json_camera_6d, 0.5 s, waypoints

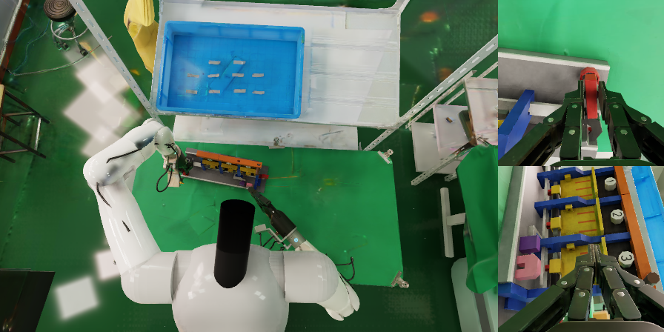R 9 101 1248, -67 -71 23, 10 -39 -91, 0. L -288 22 1323, 0 30 95, -100 -4 1, 15. Camera 1347, 1 -30 -95
{"right": {"position": [0.009, 0.101, 1.248], "rotation": [-0.739, 0.586, -0.332, 0.102, -0.391, -0.915], "gripper": 0.000}, "left": {"position": [-0.288, 0.022, 1.323], "rotation": [-0.043, 0.953, -0.300, -0.999, -0.041, 0.011], "gripper": 0.015}}

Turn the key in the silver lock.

{"right": {"position": [0.009, 0.101, 1.248], "rotation": [-0.738, 0.587, -0.333, 0.103, -0.390, -0.915], "gripper": 0.000}, "left": {"position": [-0.288, 0.025, 1.320], "rotation": [-0.041, 0.952, -0.302, -0.999, -0.040, 0.011], "gripper": 0.000}}
